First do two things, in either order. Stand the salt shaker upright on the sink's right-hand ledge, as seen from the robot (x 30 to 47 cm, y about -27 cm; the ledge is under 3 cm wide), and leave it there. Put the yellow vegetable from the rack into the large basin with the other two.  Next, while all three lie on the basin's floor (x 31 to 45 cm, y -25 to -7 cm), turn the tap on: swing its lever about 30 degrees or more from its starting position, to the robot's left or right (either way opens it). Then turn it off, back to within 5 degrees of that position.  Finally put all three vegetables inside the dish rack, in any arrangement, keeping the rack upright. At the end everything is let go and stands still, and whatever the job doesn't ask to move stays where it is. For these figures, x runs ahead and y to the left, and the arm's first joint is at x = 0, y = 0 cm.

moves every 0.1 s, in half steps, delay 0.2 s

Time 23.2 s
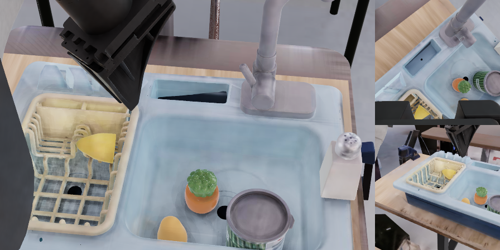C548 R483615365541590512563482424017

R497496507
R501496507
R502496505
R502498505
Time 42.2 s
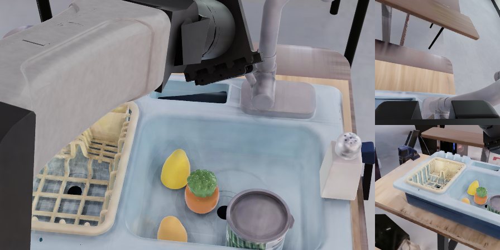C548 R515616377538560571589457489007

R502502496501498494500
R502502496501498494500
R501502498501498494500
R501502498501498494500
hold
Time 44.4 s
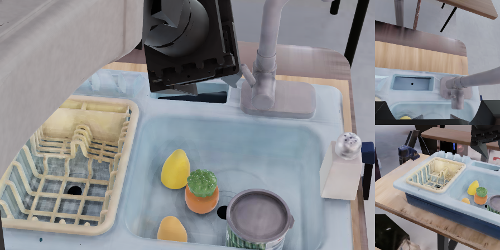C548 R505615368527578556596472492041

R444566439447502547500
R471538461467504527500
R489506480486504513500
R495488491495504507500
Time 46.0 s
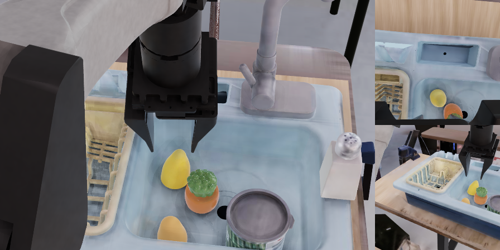C548 R494628359499597524600501496041

R507552520506500496500
R507574520
R503572514
R502562510501500498500
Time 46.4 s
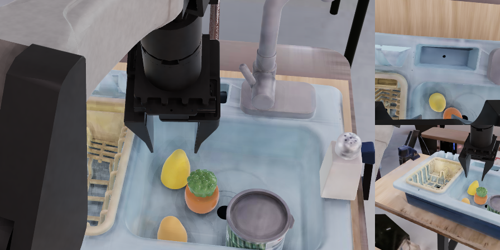C548 R495631360500597526600501496045

R500546504500500500500
R498534504500500500500
R499526502
R497524501
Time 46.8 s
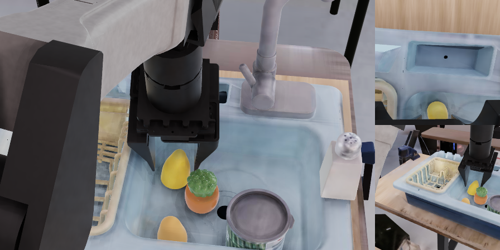C548 R495639361500597525600501496045

R498520499
R498520499
R496520498
R496518498
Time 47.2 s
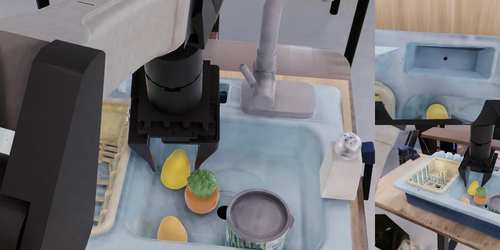C548 R495639361500597525600501495045

R496516498
R497512497
R497510497
R497506497
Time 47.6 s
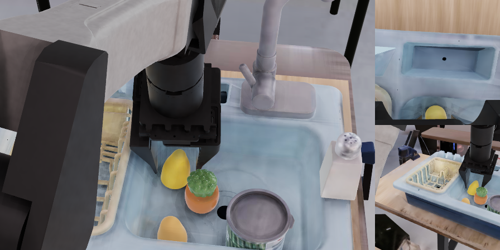C548 R495641361500597525600501495045

R499504497
R498500499
hold
hold
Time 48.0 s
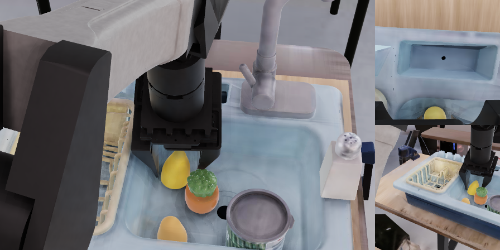C548 R496642361500597525600501495045

R498498499498498499474
R498498499498500499474
R498498499500500500484
R500496500501500498490
R500496500501500498491
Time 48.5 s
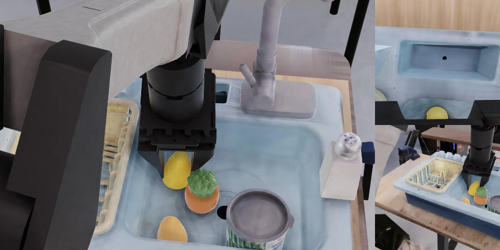C548 R495642361500597524600502495029

R500496500500500500491
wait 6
R501478498
R499458497498500499490
R494422493496500500490
R491390492498502499490
R459386495503506497490
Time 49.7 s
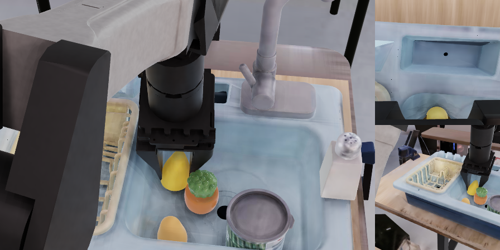C548 R495638360499598522600502495029

R426394494506510496490
R383430489506510496490
R361452494511510496490
R365490500516508498490
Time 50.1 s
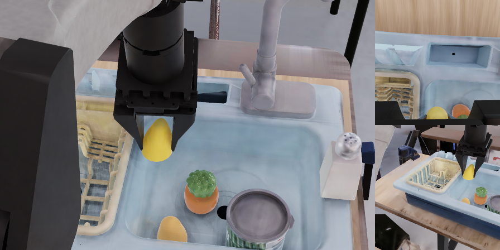C548 R485626360500598521600501494029

R384524507518506499490
R439550515519506497490
R483558525519504497490
R511542529519506495490
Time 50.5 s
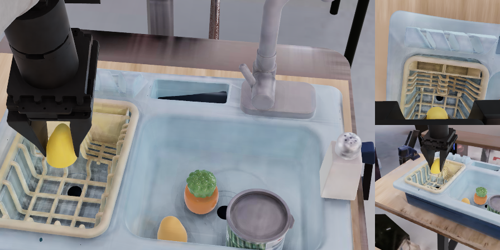C548 R461630355497598519600503498029

R517526531519504495490
R516518524515504496490
R515516515511504496490
R515510511508504497490
